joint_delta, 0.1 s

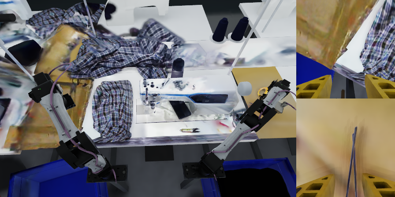R joints -51 153 141 -65 0 70, 358 -681 16, 15 -16 -98, -85 49 -21, 31. L joints 34 85 95 -80 1 3, 258 421 260, 28 17 -95, 51 -86 0, 40. Camera -174 21 976, 55 0 -84, -3 -100 -2

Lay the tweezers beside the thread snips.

R498501487511502505499 L500500500500500500499
